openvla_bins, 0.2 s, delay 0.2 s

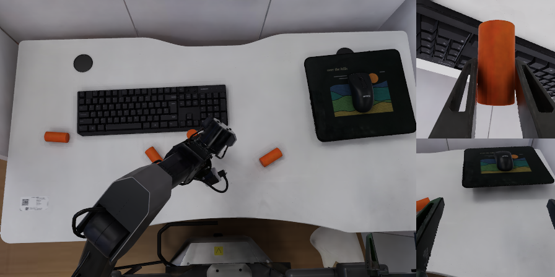R 384 210 691, -2 -95 32, 100 -2 2, 92. L -36 0 893, -8 -29 96, -90 43 6, 28. Camera 945, 0 -21 -98

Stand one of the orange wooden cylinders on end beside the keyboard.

128 128 128 128 128 128 255 130 128 139 141 116 135 38
